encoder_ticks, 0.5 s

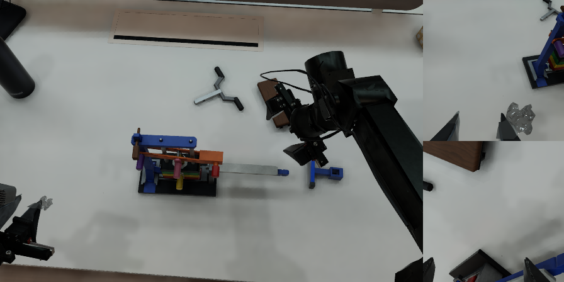R joints 15 129 117 -59 -17 70, 484 -119 96, 19 36 -91, -76 -53 -37, 69. L joints 2 46 42 -31 10 7, 287 286 209, 80 -14 -58, -18 -98 0, 32. Camera 149 0 765, 42 2 -91, 5 -100 0
2220,3519,3380,1380,1856,2849,69,2069,2566,2527,1700,2157,2130,32

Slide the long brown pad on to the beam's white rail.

2218,3561,3375,1603,1940,2384,70,2069,2566,2527,1700,2157,2130,33
